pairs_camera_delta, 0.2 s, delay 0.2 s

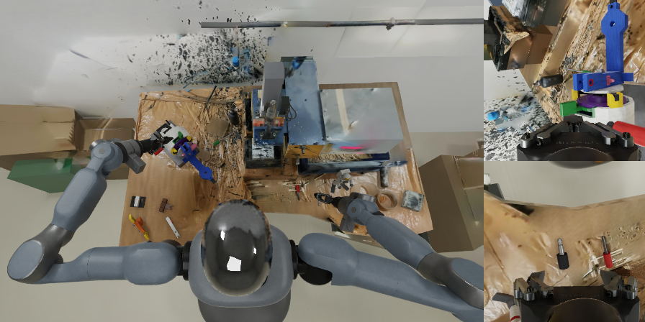R 367 161 1227, -18 -5 98, -95 -25 -18, 83. L -293 -94 1142, 51 -28 81, -51 66 55, 0. Camera 1283, -1 -36 -93

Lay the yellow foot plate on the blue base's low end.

R: position x=+24 y=+10 z=-4 rotation rx=-1.9 ry=+3.0 rz=+2.2 grip=+1 | L: position x=+0 y=+0 z=+0 rotation rx=+0.0 ry=+0.1 rz=-0.1
